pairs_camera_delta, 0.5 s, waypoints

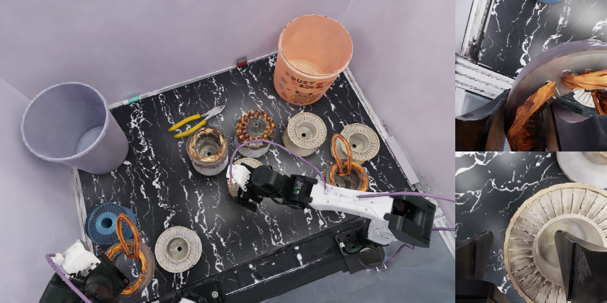R 42 128 960, -73 7 68, 21 -92 33, 70. L -293 325 756, -29 -2 96, 73 -65 21, 35. Camera 1045, 0 -31 -95

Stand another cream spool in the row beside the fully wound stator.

R: position x=+0 y=+0 z=+1 rotation rx=+0.8 ry=+0.4 rz=+0.1 grip=-42 | L: position x=+0 y=+0 z=+0 grip=-35
